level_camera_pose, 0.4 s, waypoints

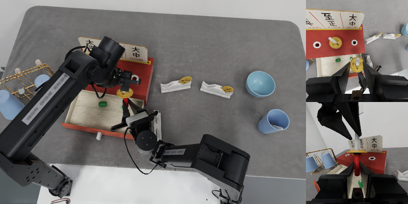R -77 722 297, -43 3 90, 89 20 41, 16. L -89 641 333, 23 92 33, 96 -15 -24, 35. Camera 876, 2 92 38, 100 -2 0
R481681324457503590589520541016 L478660333523592533596485476035

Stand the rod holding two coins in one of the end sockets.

R481681324457503590589520541000 L479662334524592533596484476036
